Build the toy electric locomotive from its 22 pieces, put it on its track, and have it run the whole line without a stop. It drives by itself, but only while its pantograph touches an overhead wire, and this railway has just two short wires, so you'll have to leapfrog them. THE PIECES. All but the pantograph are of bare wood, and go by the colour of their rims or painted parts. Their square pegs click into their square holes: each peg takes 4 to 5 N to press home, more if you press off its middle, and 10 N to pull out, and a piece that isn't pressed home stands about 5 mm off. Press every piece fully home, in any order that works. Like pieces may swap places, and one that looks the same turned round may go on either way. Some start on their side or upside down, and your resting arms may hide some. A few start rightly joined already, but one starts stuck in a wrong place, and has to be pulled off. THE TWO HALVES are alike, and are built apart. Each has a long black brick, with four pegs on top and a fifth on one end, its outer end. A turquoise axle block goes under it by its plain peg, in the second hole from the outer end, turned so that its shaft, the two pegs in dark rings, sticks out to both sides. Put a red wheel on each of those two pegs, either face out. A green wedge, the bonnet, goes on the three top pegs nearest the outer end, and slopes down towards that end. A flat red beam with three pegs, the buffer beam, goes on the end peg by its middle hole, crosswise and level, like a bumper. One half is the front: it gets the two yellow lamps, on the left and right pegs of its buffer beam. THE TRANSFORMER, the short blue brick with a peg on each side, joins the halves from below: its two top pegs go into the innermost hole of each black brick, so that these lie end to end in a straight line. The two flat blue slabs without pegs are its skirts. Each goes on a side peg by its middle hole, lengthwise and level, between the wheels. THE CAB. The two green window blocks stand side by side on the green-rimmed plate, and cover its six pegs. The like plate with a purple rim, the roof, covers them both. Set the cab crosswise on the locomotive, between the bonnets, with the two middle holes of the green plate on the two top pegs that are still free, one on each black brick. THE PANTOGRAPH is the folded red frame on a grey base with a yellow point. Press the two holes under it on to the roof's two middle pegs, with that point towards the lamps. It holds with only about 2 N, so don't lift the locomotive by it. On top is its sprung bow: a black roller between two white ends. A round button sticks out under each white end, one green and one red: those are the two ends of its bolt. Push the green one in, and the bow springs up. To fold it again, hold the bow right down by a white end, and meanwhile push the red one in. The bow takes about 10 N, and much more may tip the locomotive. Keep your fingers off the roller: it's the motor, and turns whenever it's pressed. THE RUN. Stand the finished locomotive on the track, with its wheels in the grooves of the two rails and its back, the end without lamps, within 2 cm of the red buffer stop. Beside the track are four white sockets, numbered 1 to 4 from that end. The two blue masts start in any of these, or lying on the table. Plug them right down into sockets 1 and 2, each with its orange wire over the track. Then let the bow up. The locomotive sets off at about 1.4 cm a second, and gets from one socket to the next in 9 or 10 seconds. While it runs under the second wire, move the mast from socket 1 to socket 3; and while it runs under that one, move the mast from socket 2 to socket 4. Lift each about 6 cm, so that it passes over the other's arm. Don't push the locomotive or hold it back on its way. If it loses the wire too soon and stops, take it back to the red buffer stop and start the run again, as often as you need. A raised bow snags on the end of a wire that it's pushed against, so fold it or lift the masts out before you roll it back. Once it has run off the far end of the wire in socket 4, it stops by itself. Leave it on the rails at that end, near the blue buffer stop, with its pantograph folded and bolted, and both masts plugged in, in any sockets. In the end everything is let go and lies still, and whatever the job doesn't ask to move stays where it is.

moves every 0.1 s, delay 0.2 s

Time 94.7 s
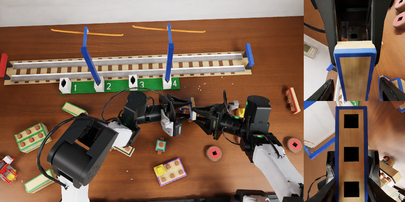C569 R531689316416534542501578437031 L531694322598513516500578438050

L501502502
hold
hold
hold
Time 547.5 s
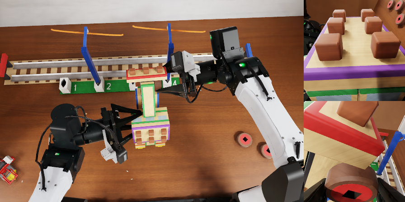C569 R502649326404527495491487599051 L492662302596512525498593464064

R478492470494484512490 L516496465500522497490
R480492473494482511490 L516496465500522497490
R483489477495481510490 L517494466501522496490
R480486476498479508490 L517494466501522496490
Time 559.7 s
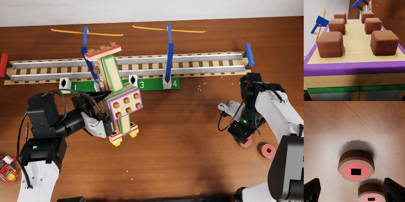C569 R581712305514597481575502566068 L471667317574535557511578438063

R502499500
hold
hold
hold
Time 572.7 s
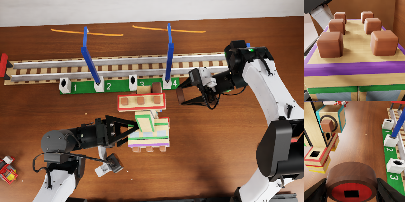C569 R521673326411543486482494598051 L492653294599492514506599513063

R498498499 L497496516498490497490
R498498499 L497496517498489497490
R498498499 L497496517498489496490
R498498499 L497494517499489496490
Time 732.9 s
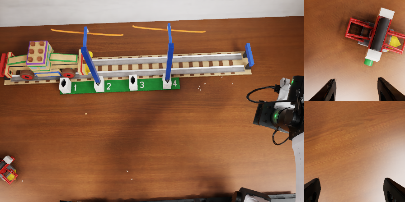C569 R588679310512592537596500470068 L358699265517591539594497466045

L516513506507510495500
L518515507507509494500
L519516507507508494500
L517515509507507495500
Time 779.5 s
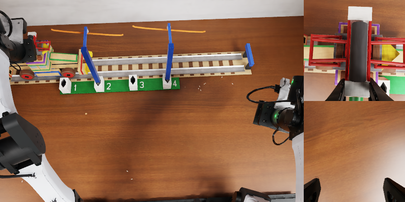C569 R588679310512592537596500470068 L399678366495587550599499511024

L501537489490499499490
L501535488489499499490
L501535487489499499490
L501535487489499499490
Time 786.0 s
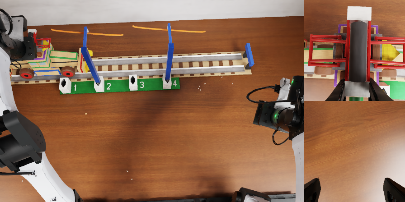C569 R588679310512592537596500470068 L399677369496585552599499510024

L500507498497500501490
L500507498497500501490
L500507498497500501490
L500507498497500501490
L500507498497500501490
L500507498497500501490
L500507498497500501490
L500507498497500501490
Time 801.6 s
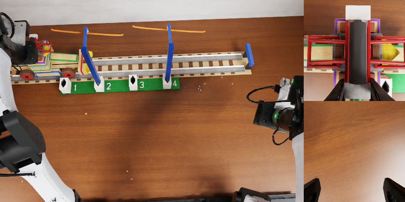C569 R588679310512592537596500470068 L399682366495589546600501508033

L504496497
L504497497
L504494496
L504491495
L505485492
L505478490502501499500
L505467488504501499500
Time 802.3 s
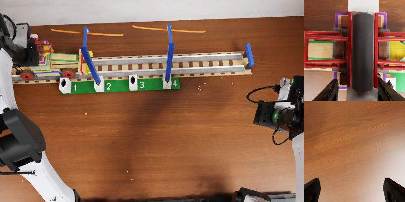C569 R588679310512592537596500470068 L399684365495590544600501509041

L504456488506501500500
L503440489510501502507
L502423495515501504507
L501424500517501505500
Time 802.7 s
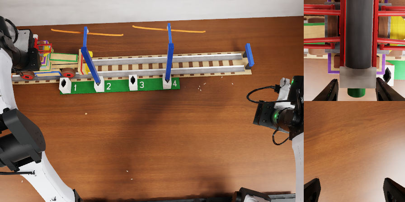C569 R588679310512592537596500470068 L400686360498593536600499509043

L501420502520501506500
L502422500520501506500
L508423505520502507500
L515423509521502508500
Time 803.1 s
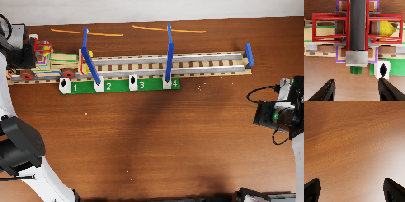C569 R588679310512592537596500470068 L400676358495591541600502509047

L527430515521503509500
L539437519520504509500
L539446515517503507500
L540457511515502505500
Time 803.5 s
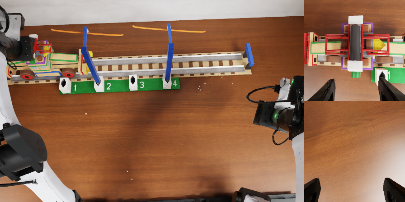C569 R588679310512592537596500470068 L403665363488585552599509507047

L539463509514501505500
L542464509514500504500
L533463504513500503500
L533462502514500502500
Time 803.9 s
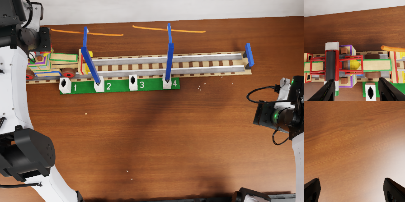C569 R588679310512592537596500470068 L416662370485579559599516504047

L535461502515500502500
L541461503515500502500
L535462500513501500500
L534463498513500500500
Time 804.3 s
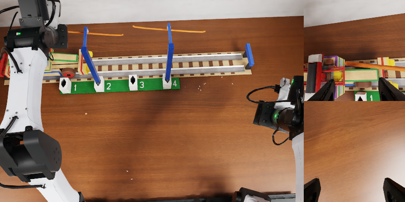C569 R588679310512592537596500470068 L426661374482574564598521503047

L535463498515499500500
L542462499516500500500
L534462496514501499500
L542468494513503496500
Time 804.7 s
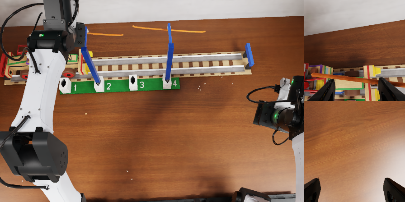C569 R588679310512592537596500470068 L437661377479569569597525504047

L551474493512504495500
L562477493512506494500
L555482493509507493500
L557486491508509493500
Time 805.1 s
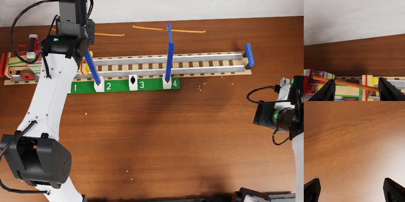C569 R588679310512592537596500470068 L444656377473560576595529511047

L545477491512504493500
L543473489513502494500
L533470488512501495500
L532466486513501494500
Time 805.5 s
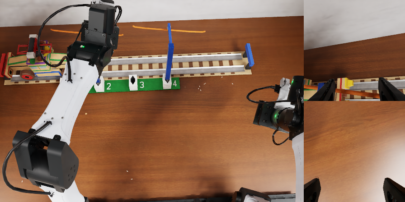C569 R588679310512592537596500470068 L462660377481558579596527504047

L533464484515500493500
L537462481516500493500
L531462482513501493500
L531465480512502492500
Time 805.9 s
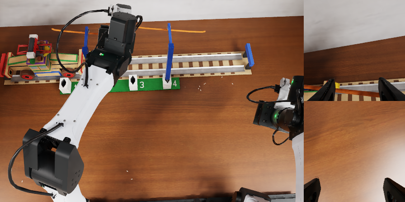C569 R588679310512592537596500470068 L473660375482552584596526505047

L530463479514501491500
L533463476515501490500
L527463478513501491500
L525463476513500490500
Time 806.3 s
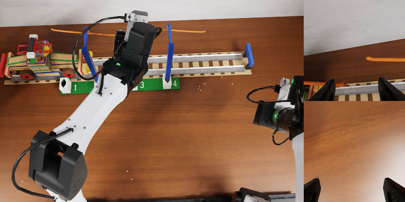C569 R588679310512592537596500470068 L485660371485546587597524504047

L526462474514500489500
L531462470515501489500
L524463475512501490500
L521465473511501489500
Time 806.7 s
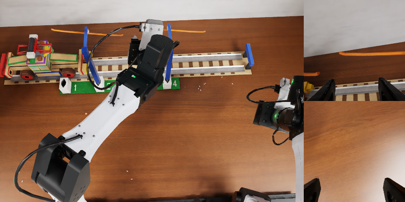C569 R588679310512592537596500470068 L496659366488539591598521504047

L521465471512500487500
L525465467513501487500
L529471465513502486500
L528477466512502486500
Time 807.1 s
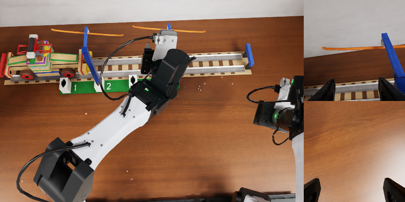C569 R588679310512592537596500470068 L505659359490533594598517505047

L527480472509505487500
L527492477507506489500
L517502485506503489500
L511507489505501491500
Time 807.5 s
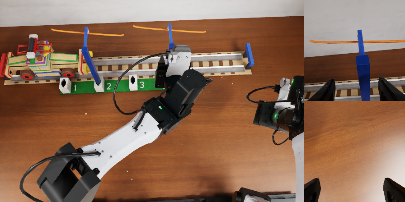C569 R588679310512592537596500470068 L515659351494525597599509504047

L511519493502502494500
L510525496502502495500
L508529498502502495500
L507518497501502496500
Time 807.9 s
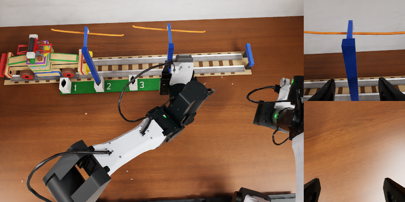C569 R588679310512592537596500470068 L518666349495521598600504505047

L506518495501502496500
L506517495502502494500
L505526495502503495500
L504520496501503497500
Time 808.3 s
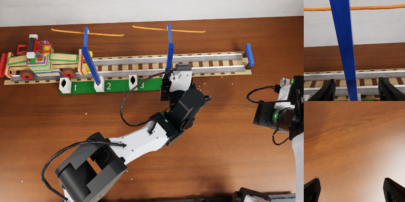C569 R588679310512592537596500470068 L518678349494521598600504505047

L503520494501503497500
L502518494502503496500
L502521494501503496500
L501522494500503498500
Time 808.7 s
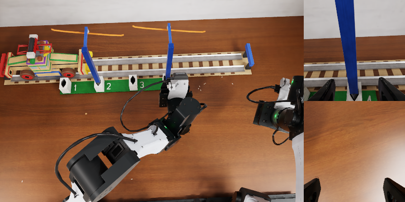C569 R588679310512592537596500470068 L517689348494521598600503505047

L502514495501503497500
L502508496502503496500
L504501497502503496500
L504498501502503496500
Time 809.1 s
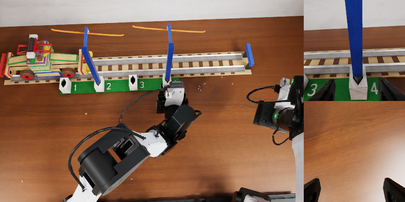C569 R588679310512592537596500470068 L515700347494522597600504506047

L505495505502503496500
L506495506502504496500
L506493507502504496500
L506490510502504496500
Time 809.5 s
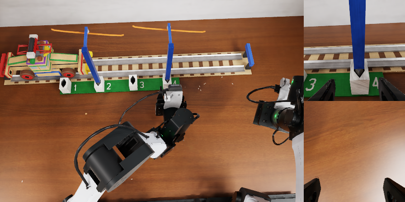C569 R588679310512592537596500470068 L515704346494521597600503506047

L506488512502503496500
L507486513502503496500
L509482513503504495500
L511479512503504494500
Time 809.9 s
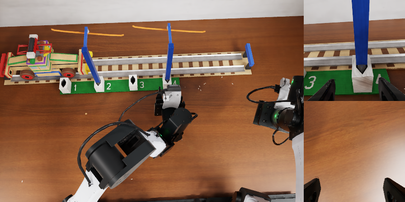C569 R588679310512592537596500470068 L514707347493523597600505506047

L511479510504504494500
L511479508504504494500
L511480508504503495500
L511480508503503495500
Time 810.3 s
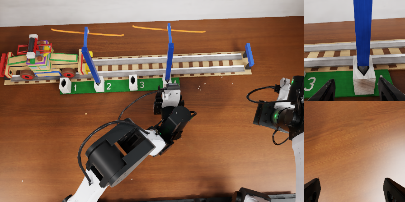C569 R588679310512592537596500470068 L513708348494523597600505505047

L511479508504503494500
L510478508504503494500
L510478507504503494500
L510478507504503494500
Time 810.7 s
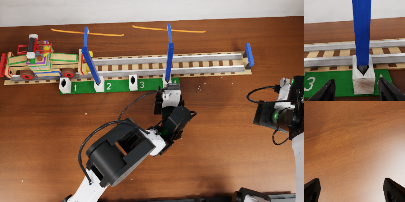C569 R588679310512592537596500470068 L513708348494523597600505505047

L510478508504503494500
L510478508504503494500
L510479507504503494500
L510478507504503494500
L500500500500500500500
hold
L501498500
L503490501
L504487502502501497500
L504488502502502497500
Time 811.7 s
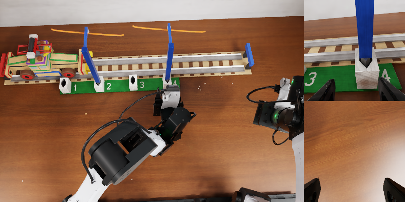C569 R588679310512592537596500470068 L513711348492524597600508506047

L504488502502502497500
L505486501502502497500
L506483501502502496500
L507480500503502496500
L508476500504503495500
L509473499505503494500
L510469499505503494500
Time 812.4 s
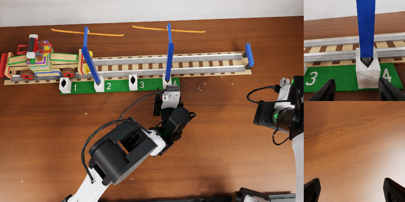C569 R588679310512592537596500470068 L512711348491525597599508507047

L510466499506503493500
L512463499506504493500
L513458498507504492500
L514453498508504491500
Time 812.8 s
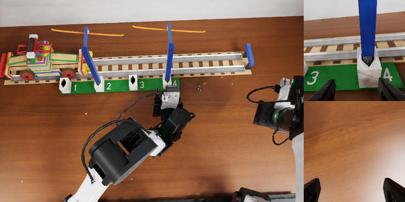C569 R588679310512592537596500470068 L512711348491524597599508507047

L515450499509505490500
L514450501509505490500
L512456505507504492500
L512462507506504493500
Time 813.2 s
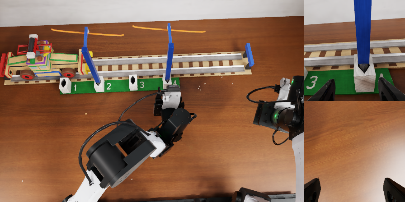C569 R588679310512592537596500470068 L513707347493521597600505506047

L512465509505504493500
L513465509506505492500
L513464512506505492500
L512465515506504492500
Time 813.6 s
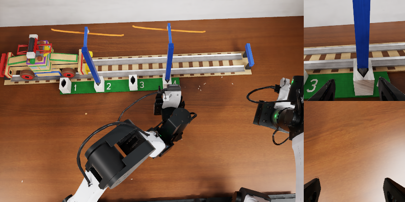C569 R588679310512592537596500470068 L514705347494521598600505505047

L511466516506504492500
L511468513506504492500
L511471509505504493500
L512471508505504493500
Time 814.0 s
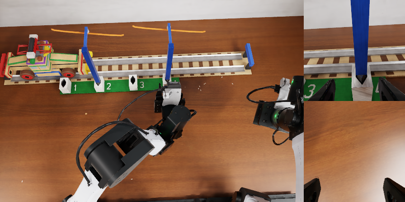C569 R588679310512592537596500470068 L514704349495520598600504505047

L511471508505503493500
L511471508505503493500
L511472508505503493500
L511472507505503494500
L511472507505503494500
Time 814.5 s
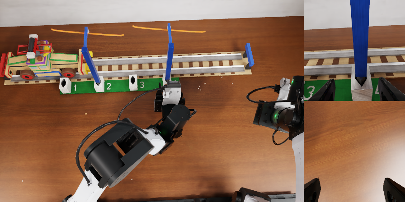C569 R588679310512592537596500470068 L514704350495520598600504504047

L510473507505503494500
L510473507505503494500
L510473507505503494500
L510473507505503493500
L510473507505503493500
L510473507505503493500
L510473507505503493500
L510473507505503493500
L509475506504503494500
L506478504503502495500
L504482503503502496500
L502485502502501497500
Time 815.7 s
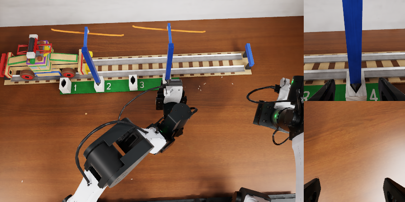C569 R588679310512592537596500470068 L516701351497518598600501503047

L501486502502501498500
L501486502502500497500
L501486501502500498500
L501486501502500497500
L502486501502500497500
L502486501502501497500
L502486501502501498500
L502486501502501498500
L501486501502500498500
L501486501502500498500
L501487504502500498500
L501487506502500497500
L501488512502500498500
L500491515
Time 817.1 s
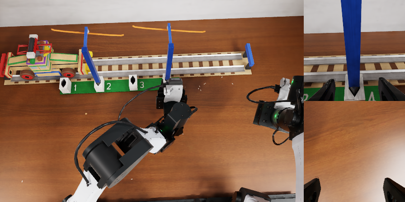C569 R588679310512592537596500470068 L516700351498517598600500502047

L500495519
L499502519
L500507515
L501512512498501503500
